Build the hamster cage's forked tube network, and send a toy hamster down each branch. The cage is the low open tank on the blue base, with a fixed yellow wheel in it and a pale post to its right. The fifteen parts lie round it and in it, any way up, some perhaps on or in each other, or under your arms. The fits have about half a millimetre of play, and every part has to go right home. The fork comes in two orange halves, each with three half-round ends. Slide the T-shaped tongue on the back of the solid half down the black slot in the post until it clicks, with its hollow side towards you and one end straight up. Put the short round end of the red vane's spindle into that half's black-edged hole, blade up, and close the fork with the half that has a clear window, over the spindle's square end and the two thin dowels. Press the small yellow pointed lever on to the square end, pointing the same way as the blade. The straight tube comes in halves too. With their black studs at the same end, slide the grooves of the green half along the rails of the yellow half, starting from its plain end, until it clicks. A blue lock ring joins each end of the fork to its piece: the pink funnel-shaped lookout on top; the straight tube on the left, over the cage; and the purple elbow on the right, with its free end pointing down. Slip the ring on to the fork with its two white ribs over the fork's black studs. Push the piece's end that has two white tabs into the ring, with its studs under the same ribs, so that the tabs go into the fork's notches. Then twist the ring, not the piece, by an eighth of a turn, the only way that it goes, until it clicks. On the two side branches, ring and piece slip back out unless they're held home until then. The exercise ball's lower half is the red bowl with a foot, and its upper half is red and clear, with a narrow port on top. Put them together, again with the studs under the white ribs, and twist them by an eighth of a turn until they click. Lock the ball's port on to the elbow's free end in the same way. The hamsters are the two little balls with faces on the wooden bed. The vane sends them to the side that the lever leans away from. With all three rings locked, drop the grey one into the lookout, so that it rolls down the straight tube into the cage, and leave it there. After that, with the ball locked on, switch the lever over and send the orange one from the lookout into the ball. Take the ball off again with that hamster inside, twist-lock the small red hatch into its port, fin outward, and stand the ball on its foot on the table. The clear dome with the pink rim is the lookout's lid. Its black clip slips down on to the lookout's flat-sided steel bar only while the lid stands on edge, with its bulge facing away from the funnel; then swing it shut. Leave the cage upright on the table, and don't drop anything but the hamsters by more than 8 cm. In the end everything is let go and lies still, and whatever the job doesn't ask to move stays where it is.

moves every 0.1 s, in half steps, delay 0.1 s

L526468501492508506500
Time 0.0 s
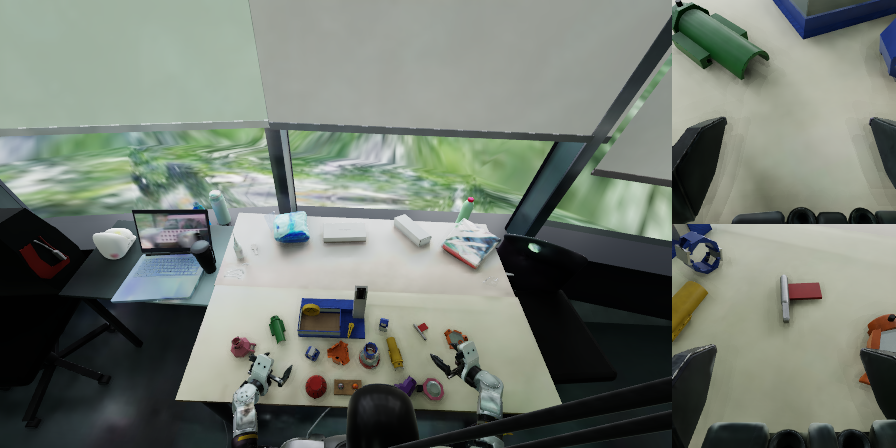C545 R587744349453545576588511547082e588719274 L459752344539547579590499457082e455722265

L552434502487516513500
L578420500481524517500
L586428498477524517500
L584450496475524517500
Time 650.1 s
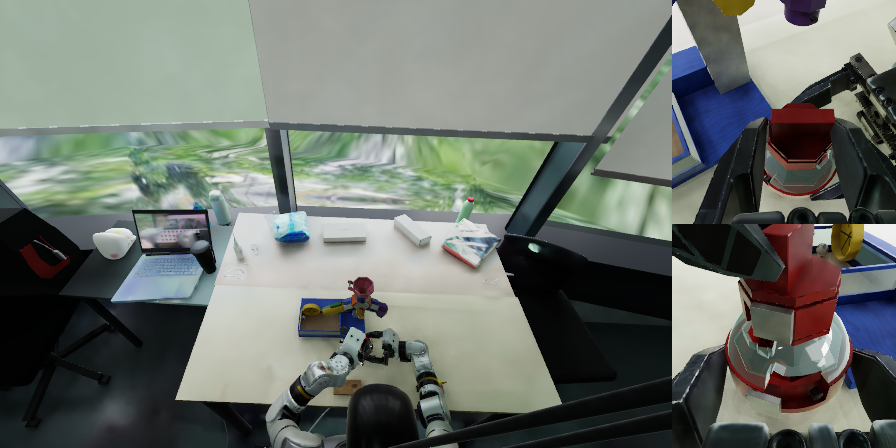C545 R524747353406527520521500598067e566719301 L525733354547550573584499446033e469722299

L498510496
L498510496
L498510496
L498508496
L498508496
L498508496
L498508496
L498508496
L498508496
L498508498
L498506498496516504490
L500508498498532504490
L500508498498542502490
L500506498498542502490
L500508498498542502490
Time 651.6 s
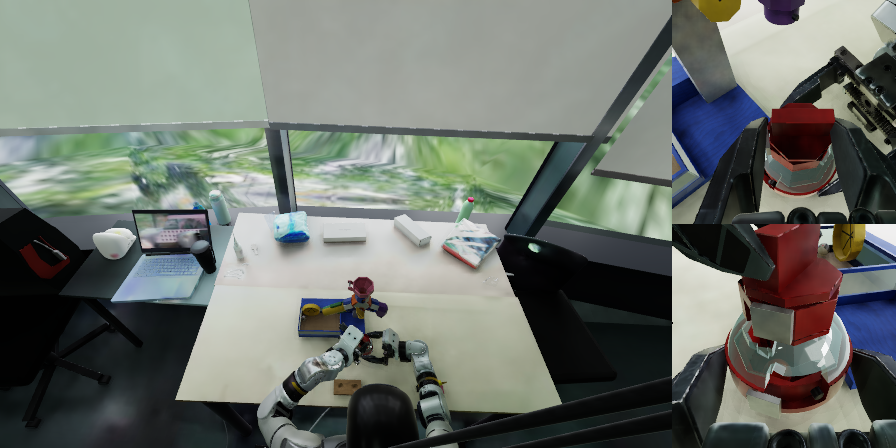C545 R524747352406527519520500598067e566719301 L525733354560550563572500431033e464718300

L500508500498542502490
L500508500498542502490
L500508500498544502490
L498508498498544502490
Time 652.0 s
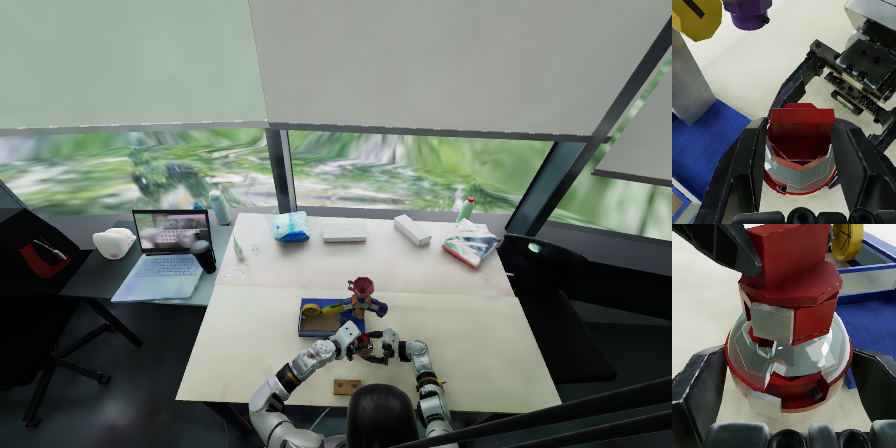C545 R524747353406527520521500598067e566719301 L526733354574550545552500415033e460712303

L498508498498542502490
L496508498498534502490
L496506500496526502490
L498506500496520502490
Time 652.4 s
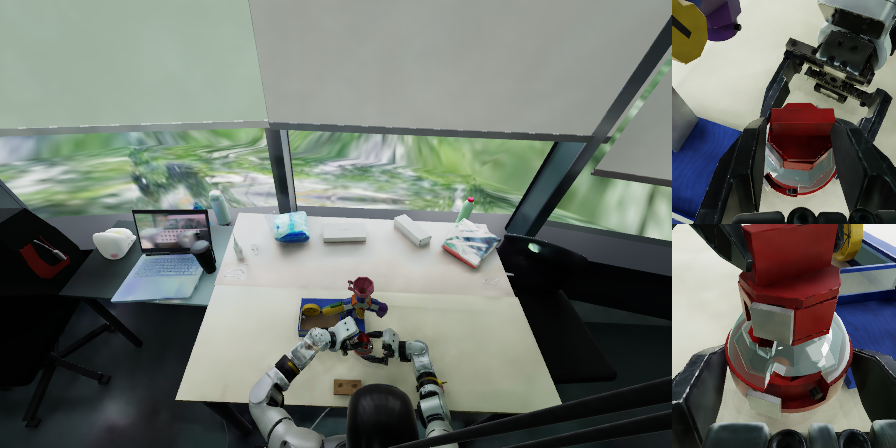C545 R524747353406527520521500598067e566719301 L526733353582550526530500405033e460708306

L496508500496516502490
L498506500500512500490
L498506500500508500490
L498506500
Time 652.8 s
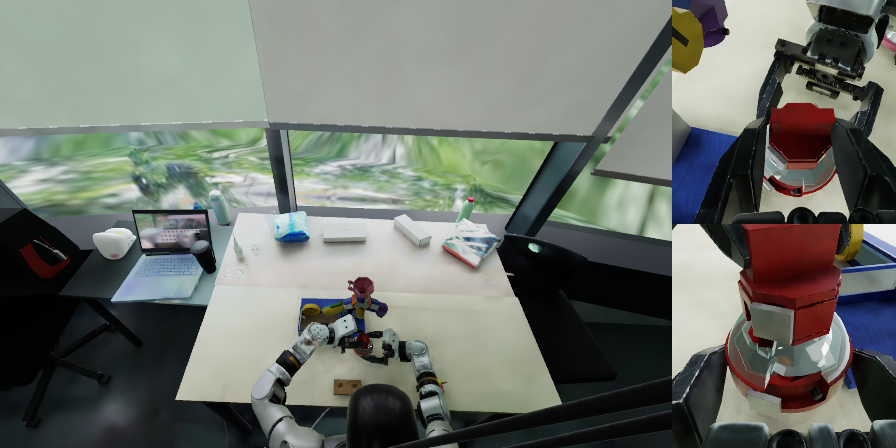C545 R525747353406527520521500598067e566719301 L526733353585550518521500402033e462707307

L498506500
L496506500
L500500500500500500490
hold
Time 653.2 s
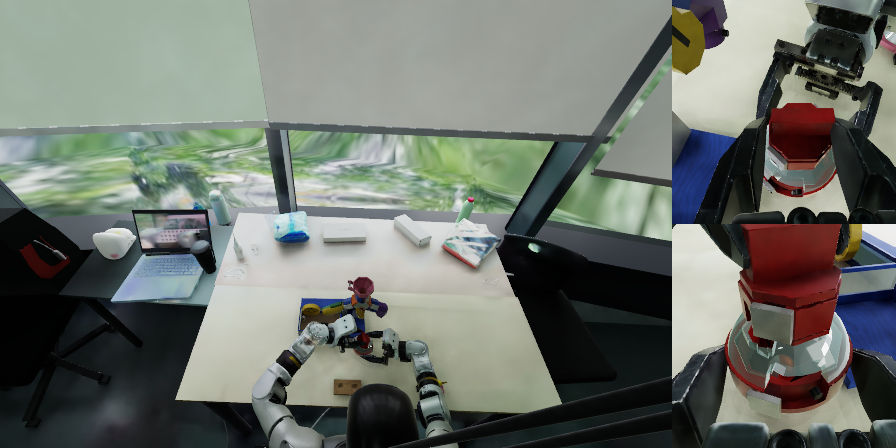C545 R525747353406527520521500598067e566719301 L526733354585549517520500402033e462707308

hold
hold
hold
hold
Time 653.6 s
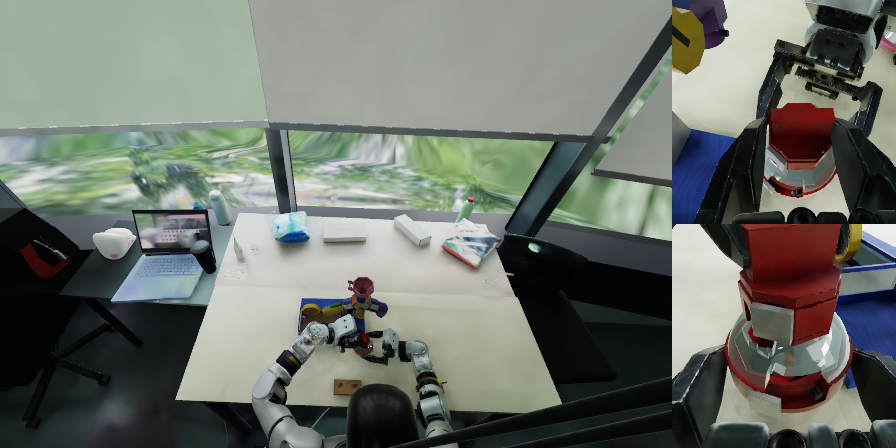C545 R525747353406527520521500598067e566719301 L526733354585549517520500402033e462707308

hold
hold
hold
hold
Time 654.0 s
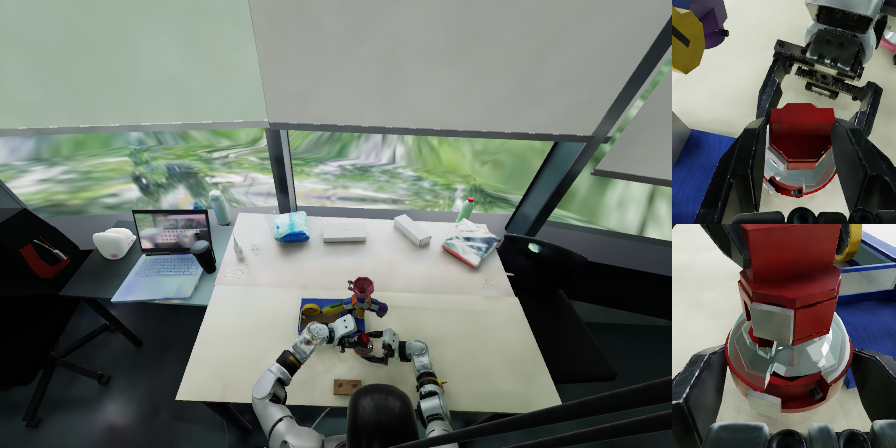C545 R525747353406527520521500598067e566719301 L526733354585549517520500402033e462707308

hold
hold
hold
hold
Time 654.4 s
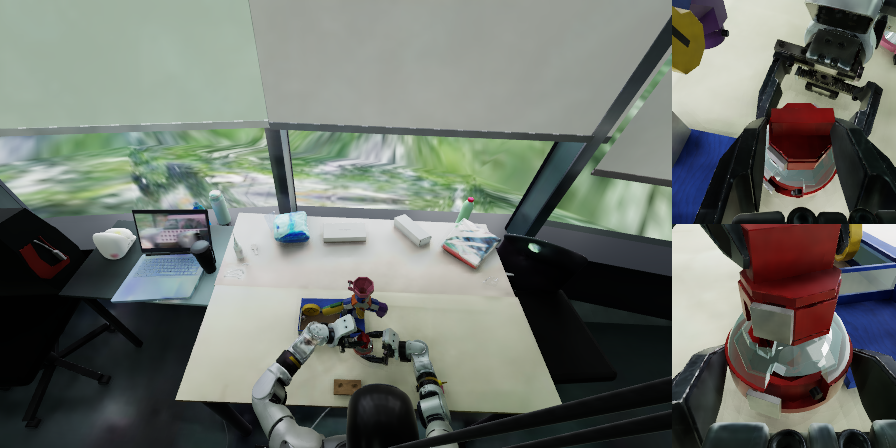C545 R525747353406527520521500598067e566719301 L526733354585549517520500402033e462707308

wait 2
L500500500500500500514
L500500500500500500514
L500500500500500500511
R502502506 L502490506
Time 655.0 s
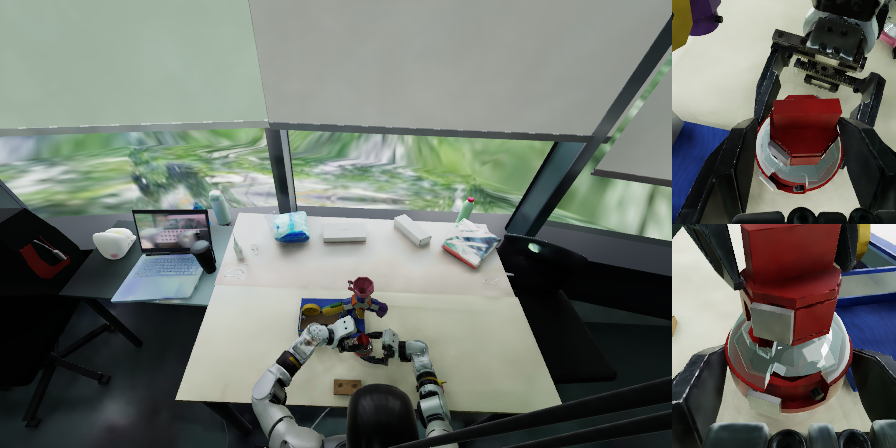C545 R524746352405526518519500598067e566719301 L525735353584551516520497402045e462708307

R502506504 L504482508506500496500
R502506502 L504482508506500496500
R502504502 L504482508506500498500
R502504502498502500516 L502482508506500498500
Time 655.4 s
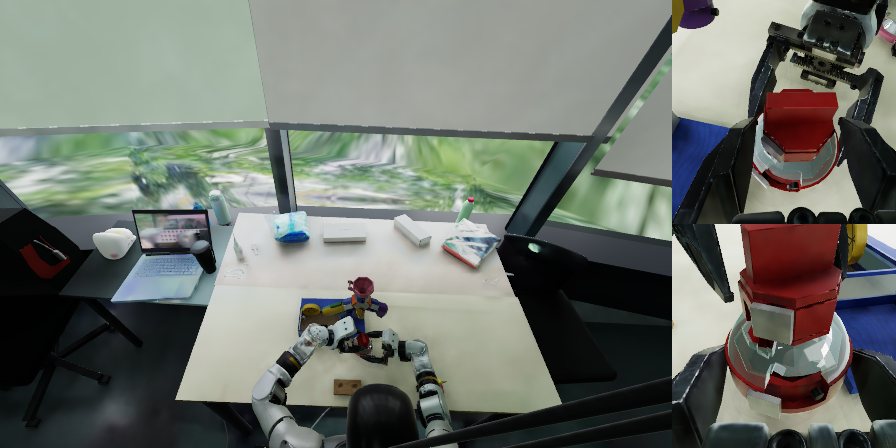C545 R524746352405526519519499598067e566719301 L525736352584551515520497402045e462708307

R502504502498502500516 L502482508506500498500
R504506502498502500513 L504482508506500496500
R504510498 L502482508506500496500
R504510498 L504482508506500496500
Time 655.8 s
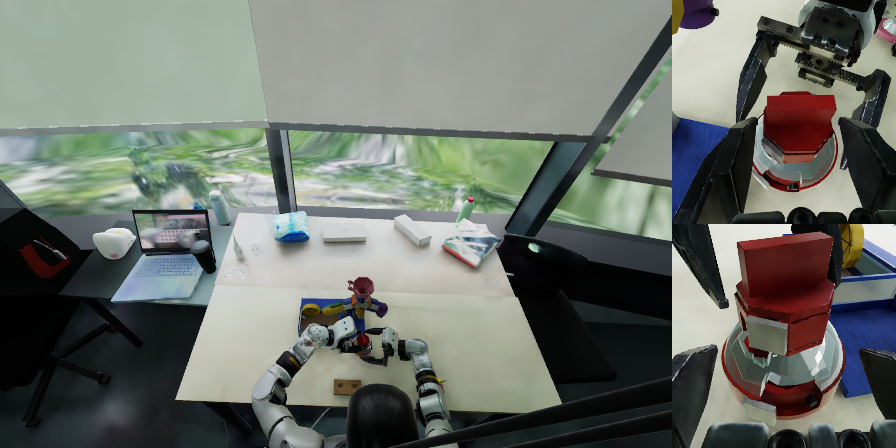C545 R524745353405526519519498598081e566719302 L525736352584552515520497402046e462708307

R504508498 L502482508506500496500
R504510498 L502484508506500498500
R504510498 L502482508506500498500
R504510498 L502484508506500498500
R504508498 L488470505506500498500
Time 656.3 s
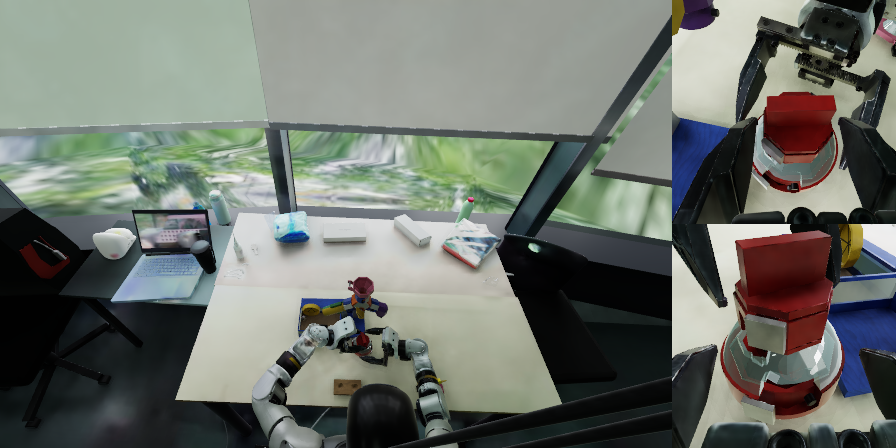C545 R524745353405526519520498598081e566719302 L525735352584551515520497402046e461708307

R504508498 L472458501506500498500
R520504493 L466450498506500496500
R534500490 L474452495504502494500
R538498490 L480458497504502494500
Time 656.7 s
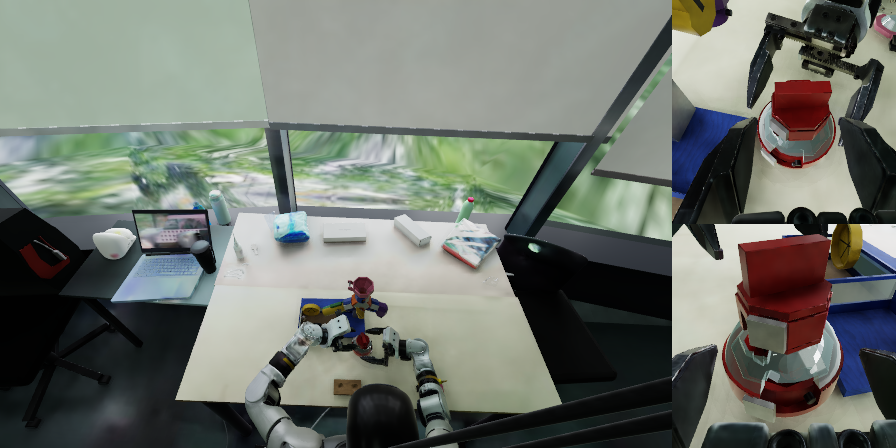C545 R525745353405525519519498598081e566719302 L520732352583553517520499402046e458705306

R526500493 L490468500504502494500
R524502493 L498476502504500494500
R524504493 L502482504
R526504493494502498500 L502482506
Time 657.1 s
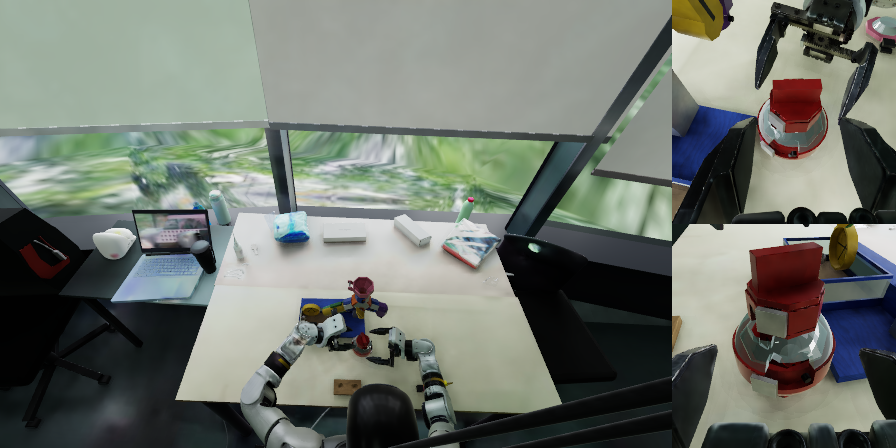C545 R529743352405525519519498598081e569719300 L517729351584552516519498402046e456704305

R524506493496502498500 L500482506
R526506495496504498500 L500482506
R526506495496504498500 L502482506
R524504495496504498500 L502484506
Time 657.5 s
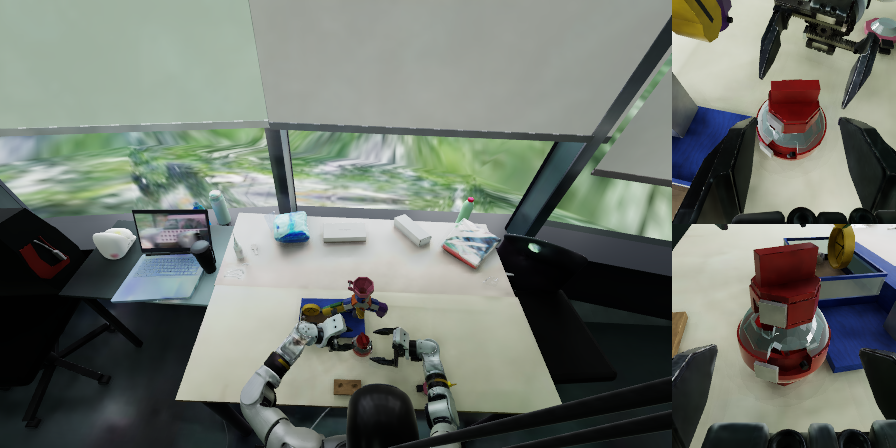C545 R532742351405525519519498598081e571719299 L518729351584552515519498402046e456704305

R516508495494504498500e518494495 L502484508
R512510495494504498500e514494497 L502484508
R508514496494502498500 L500484508
R504510498 L500484508
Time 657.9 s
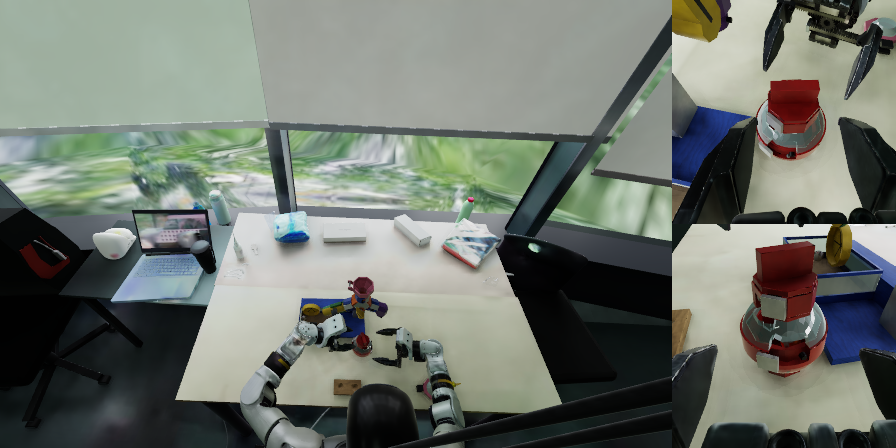C545 R534741351405526519519498598081e573718298 L518729351584552515519498402046e456704305

R508512498 L500484508
R506512498 L500484508
R506510498 L502484508
R506512498 L500484508
R506510498 L500484508
R506510498 L502484508
R506510498 L500484508
R508512498 L500484508
